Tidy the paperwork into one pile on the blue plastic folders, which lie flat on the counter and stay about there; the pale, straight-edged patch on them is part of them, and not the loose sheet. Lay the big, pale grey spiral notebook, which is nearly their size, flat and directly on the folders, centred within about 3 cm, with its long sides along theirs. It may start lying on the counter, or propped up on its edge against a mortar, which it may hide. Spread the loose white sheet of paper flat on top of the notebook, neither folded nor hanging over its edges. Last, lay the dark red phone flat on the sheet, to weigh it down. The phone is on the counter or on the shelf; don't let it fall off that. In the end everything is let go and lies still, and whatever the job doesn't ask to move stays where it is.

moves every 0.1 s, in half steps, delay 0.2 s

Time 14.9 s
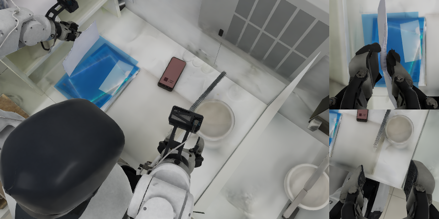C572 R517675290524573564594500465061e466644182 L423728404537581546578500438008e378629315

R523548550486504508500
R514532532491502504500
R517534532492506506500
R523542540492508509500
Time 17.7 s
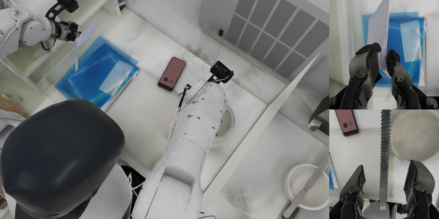C572 R538731339511592538576517437061e505638250 L423728404537581546578500438008e378629315

R500514507
R500512507
R502512506e518508504
R502510506498502501500e521508504
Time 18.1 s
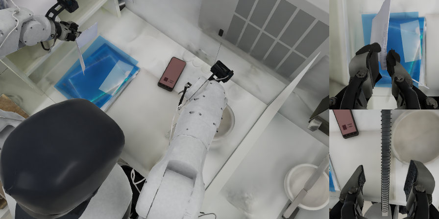C572 R538734341511592537575517436061e506640252 L423728404537581546578500438008e378629315

R499508506
R498506504
hold
hold
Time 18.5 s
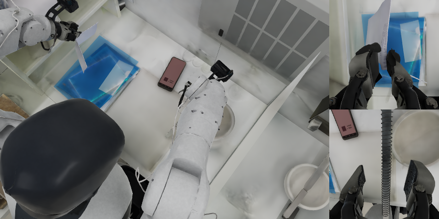C572 R539736342511593536574517435061e509641253 L423728404537581546578500438008e378629315

hold
hold
hold
hold
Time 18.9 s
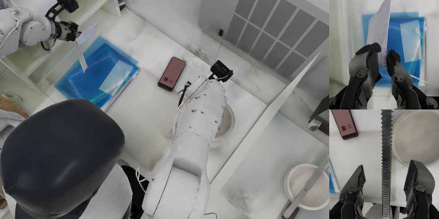C572 R538737342511593536574517435061e509641254 L423728404537581546578500438008e378629315

hold
hold
hold
hold
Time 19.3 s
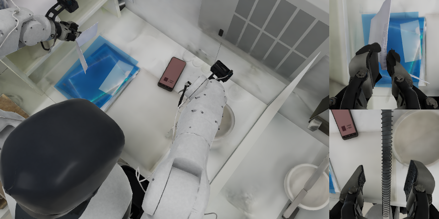C572 R538737342511593536574517435061e509641254 L423728404537581546578500438008e378629315

hold
hold
hold
hold
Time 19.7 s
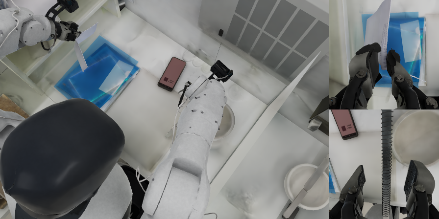C572 R538737342511593536574517435061e509641254 L423728404537581546578500438008e378629315

hold
hold
hold
hold
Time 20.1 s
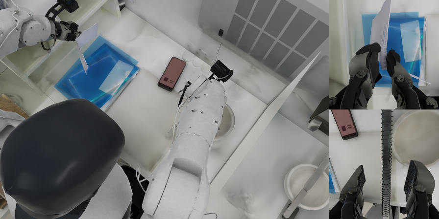C572 R538737342511593536574517435061e509641254 L423728404537581546578500438008e378629315

hold
hold
hold
hold
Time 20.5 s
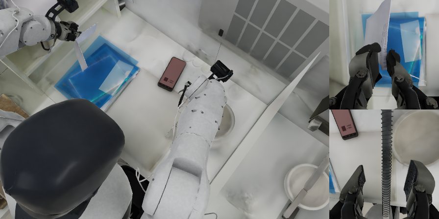C572 R538737342511593536574517435061e509641254 L423728404537581546578500438008e378629315

hold
hold
hold
hold
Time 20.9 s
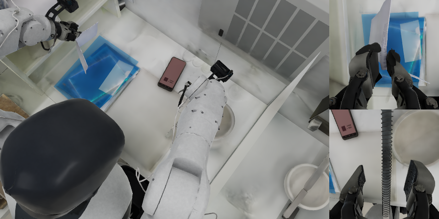C572 R538737342511593536574517435061e509641254 L423728404537581546578500438008e378629315

hold
hold
hold
hold
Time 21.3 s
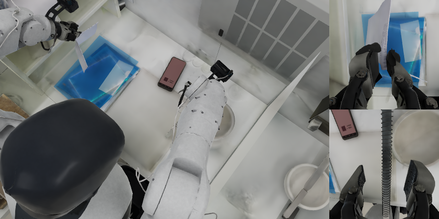C572 R538737342511593536574517435061e509641254 L423728404537581546578500438008e378629315

hold
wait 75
R504522509500502500491
R509538516500502500491
R507546512497502500495
